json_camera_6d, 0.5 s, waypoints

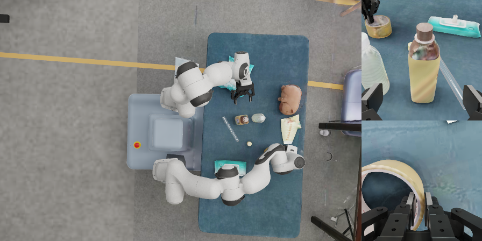R 668 241 1986, -3 0 100, 96 28 3, 10. L 392 -115 1837, 14 83 54, -98 19 -3, 85. Camera 2014, 3 0 -100
{"right": {"position": [0.668, 0.241, 1.986], "rotation": [0.279, -0.960, 0.011, 0.960, 0.279, 0.030], "gripper": 0.010}, "left": {"position": [0.392, -0.115, 1.837], "rotation": [0.127, 0.524, -0.842, -0.982, 0.188, -0.031], "gripper": 0.085}}

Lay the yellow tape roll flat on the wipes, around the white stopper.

{"right": {"position": [0.669, 0.241, 1.928], "rotation": [0.279, -0.960, 0.001, 0.960, 0.279, 0.031], "gripper": 0.000}, "left": {"position": [0.392, -0.115, 1.837], "rotation": [0.127, 0.524, -0.842, -0.982, 0.188, -0.031], "gripper": 0.085}}
